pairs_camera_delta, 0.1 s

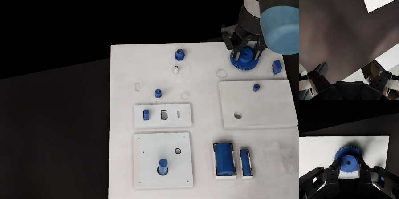R 209 -102 904, 0 48 88, 100 -3 1, 31. L -244 171 454, 2 47 88, 92 34 -20, 85. Camera 789, 0 -47 -88

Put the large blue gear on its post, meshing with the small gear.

R: position x=+0 y=+0 z=-2 grip=-31 | L: position x=+0 y=+0 z=+0
